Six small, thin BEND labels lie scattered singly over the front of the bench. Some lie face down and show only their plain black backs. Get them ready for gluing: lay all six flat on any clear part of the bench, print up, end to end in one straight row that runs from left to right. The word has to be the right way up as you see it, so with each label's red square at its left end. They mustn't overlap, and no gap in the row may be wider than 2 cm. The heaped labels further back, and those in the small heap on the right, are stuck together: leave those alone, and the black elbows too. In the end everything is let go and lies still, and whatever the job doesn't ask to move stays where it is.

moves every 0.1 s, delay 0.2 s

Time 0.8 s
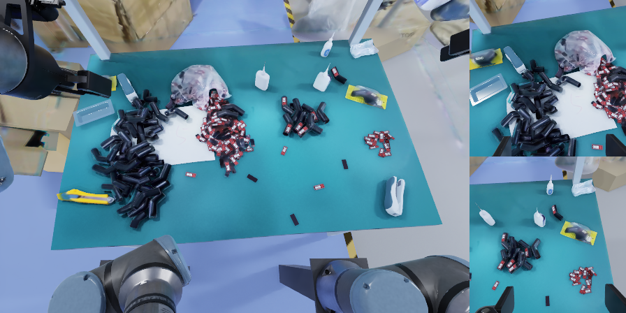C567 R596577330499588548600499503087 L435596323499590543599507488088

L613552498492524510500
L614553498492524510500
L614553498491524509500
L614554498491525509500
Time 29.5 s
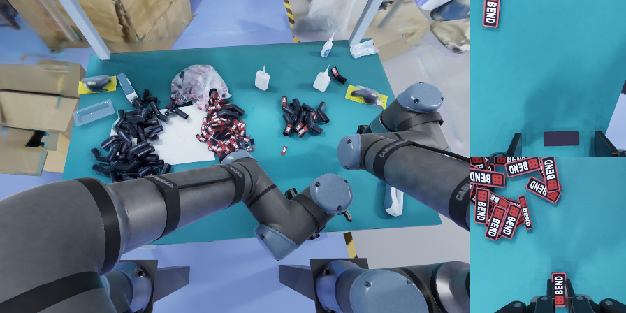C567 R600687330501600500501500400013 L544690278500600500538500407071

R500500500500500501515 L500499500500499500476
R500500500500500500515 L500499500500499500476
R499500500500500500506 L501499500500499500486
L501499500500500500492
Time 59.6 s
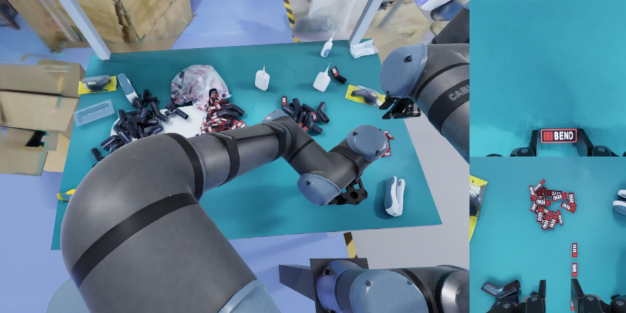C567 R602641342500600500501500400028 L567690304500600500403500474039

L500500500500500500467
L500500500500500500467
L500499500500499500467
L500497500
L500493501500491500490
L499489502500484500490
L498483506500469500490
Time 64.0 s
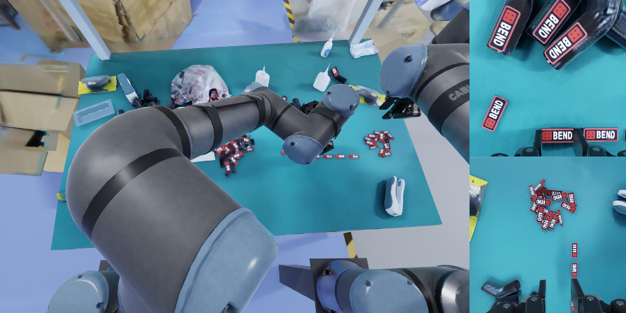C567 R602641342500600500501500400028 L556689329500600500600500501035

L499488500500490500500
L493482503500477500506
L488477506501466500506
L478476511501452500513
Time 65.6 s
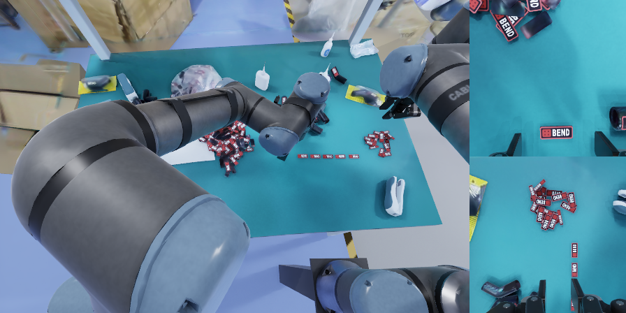C567 R602641342500600500501500400028 L541687335500600500542500591071

L499507501
L499504501
L499503501
L499502501
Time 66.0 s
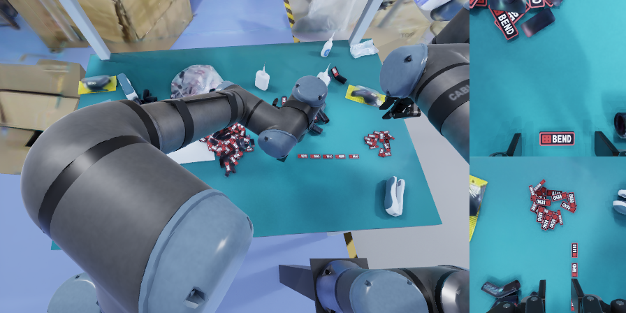C567 R602641342500600500501500400028 L541689335500600500541500591071

L499502501
hold
hold
hold
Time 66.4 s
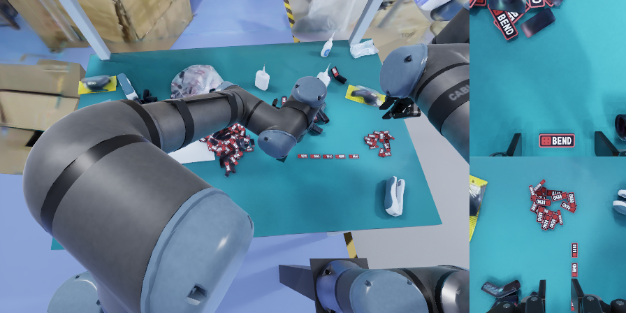C567 R602641342500600500501500400028 L541690336500600500541500591071

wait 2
L501499499
L501499498500501500500
L502499497500502500480
L502499496500502500480
L502499496500502500476
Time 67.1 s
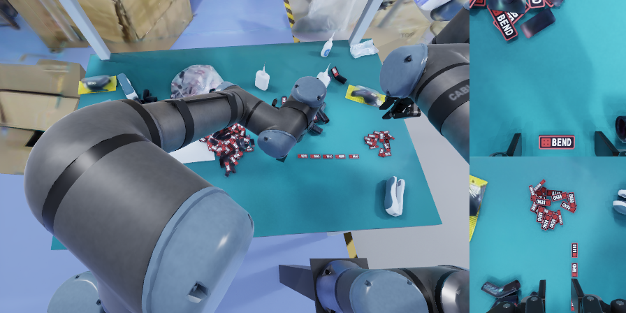C567 R602641342500600500501500400028 L541690336500600500541500591071

L502499497500501500476
L501499499500501500486
L501499499500501500492
L501499499500501500491
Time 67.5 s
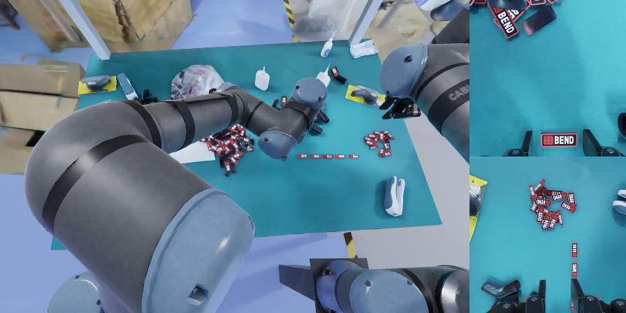C567 R602641342500600500501500400028 L541690335500600500542500591048

L501499499500501500492
L500499499500500500460
L500500499500500500460
L500500499500500500460
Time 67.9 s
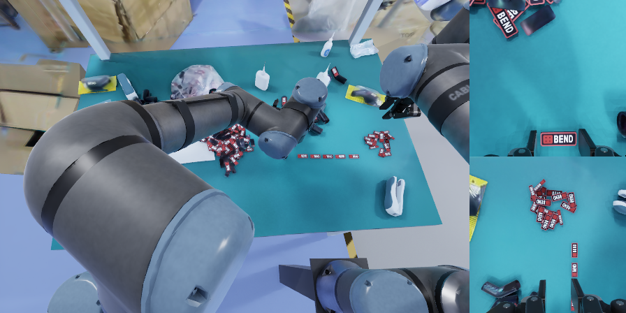C567 R602641342500600500501500400028 L541690335500600500543500590040

L500500499500500500461
L500501499500500500467
L500501499500500500467
L500499499500502500467
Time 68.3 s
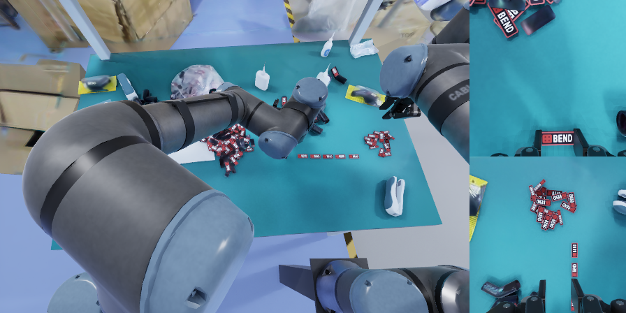C567 R602641342500600500501500400028 L541690335500600500542500591033

L500498499500504500490
L501495498500513501490
L502492498500521501490
L503487496500536501490
L506483495500548500490
L509481493500558500490
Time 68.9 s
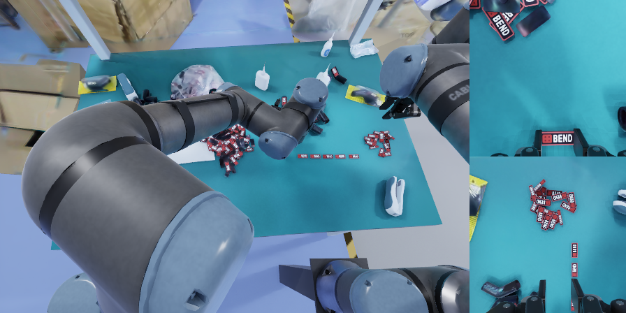C567 R602641342500600500501500400028 L541689334500600500553501585033

L511480491500566500490
L511483490500566500490
L511487490500564500490
L509495491500553499490
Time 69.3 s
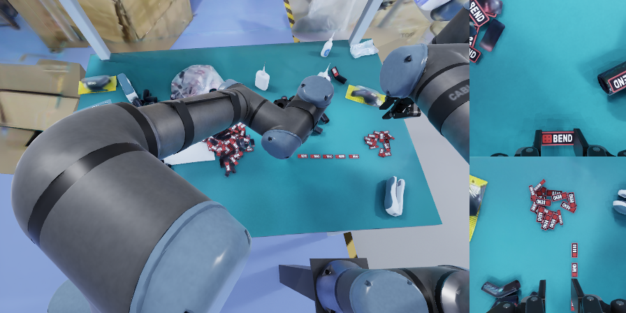C567 R602641342500600500501500400028 L543685332499600500587501550033

L508501493500543499490
L506507496500529499490
L504511497501518499490
L502514498500509500490
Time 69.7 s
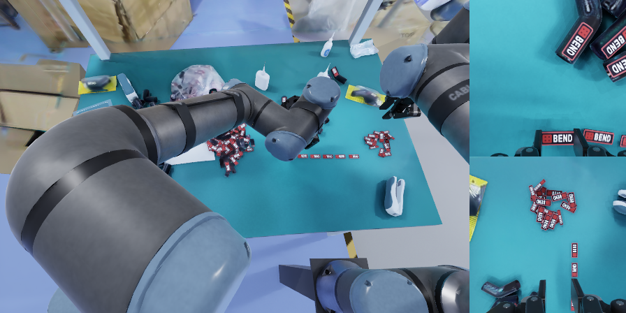C567 R602641342500600500501500400028 L545684330500600500599500512033

L501514499500505500490
L501511499
L501508499
L501505499
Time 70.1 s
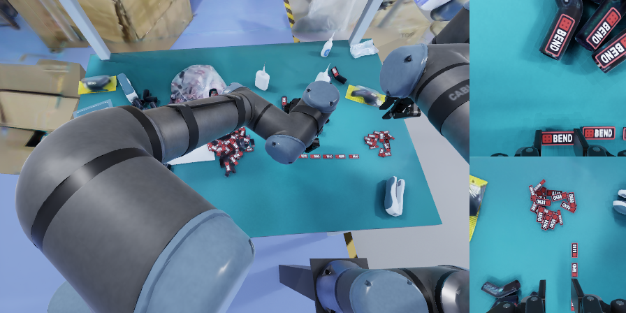C567 R602641342500600500501500400028 L545687330500600500600500501033

L500503500
hold
hold
hold
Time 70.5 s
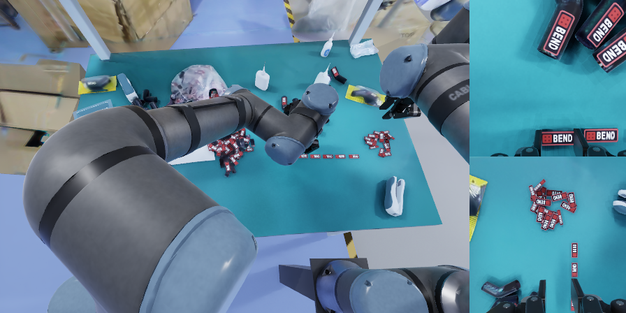C567 R602641342500600500501500400028 L545689330500600500600500501033

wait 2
L500499500500499500519
L500499500500499500519
L500498500500499500519
L500497500500500500519
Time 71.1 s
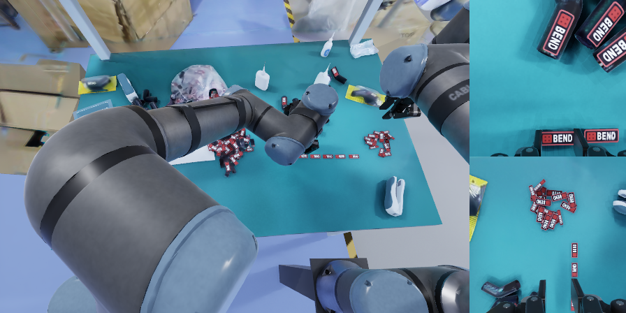C567 R602641342500600500501500400028 L545689330500600500600500500033

L497486500500500500514
L495476501
L483458504
L473444507
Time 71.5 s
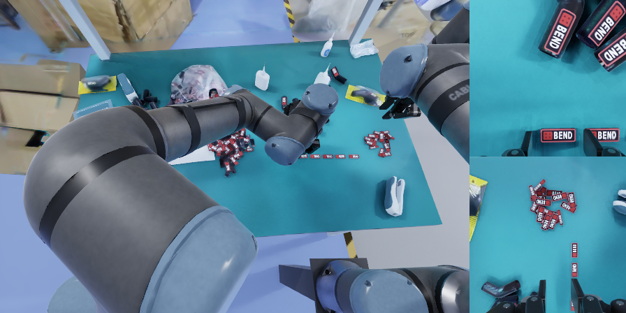C567 R602641342500600500501500400028 L545688330500600499600500501052

L458434510
L447429512
L445436511
L446443510
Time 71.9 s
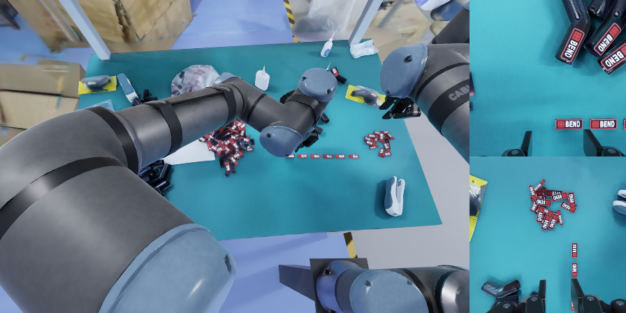C567 R602641342500600500501500400028 L539676331500600500600500501052

L458458508
L468470506
L480481503
L489489502
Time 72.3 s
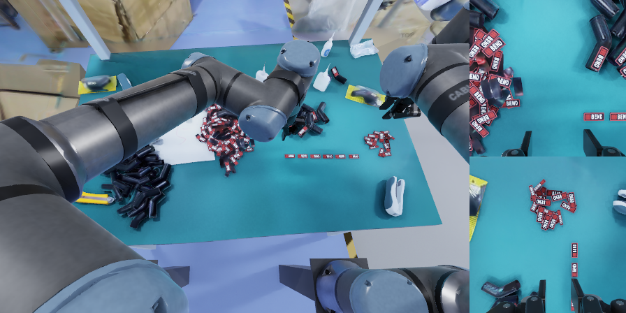C567 R602641342500600500501500400028 L526662334500600500600500501052

L494494501
L497497500
L498498500
hold
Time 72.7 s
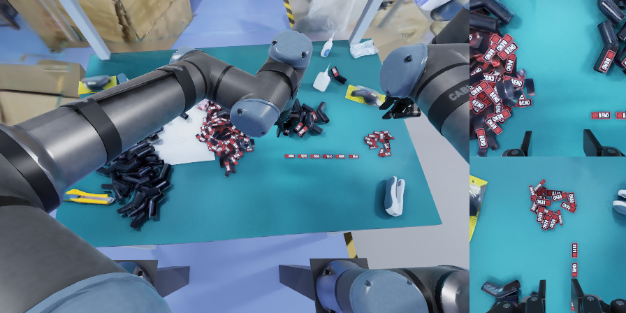C567 R602641342500600500501500400028 L523659335500600500600500501052

hold
hold
hold
hold
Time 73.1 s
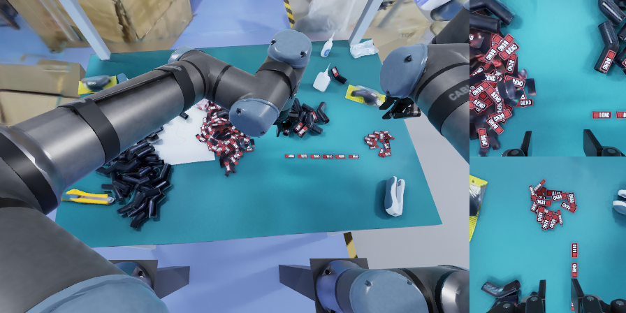C567 R602641342500600500501500400028 L523659335500600500600500501052

hold
hold
hold
hold
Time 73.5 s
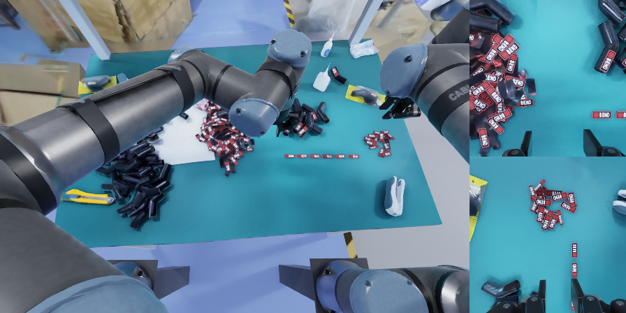C567 R602641342500600500501500400028 L523659335500600500600500501052

hold
hold
hold
hold
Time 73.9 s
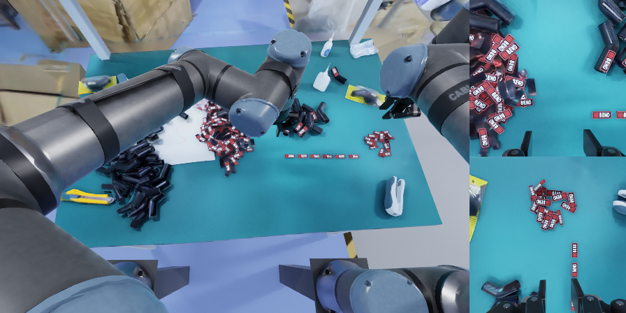C567 R602641342500600500501500400028 L523659335500600500600500501052

done
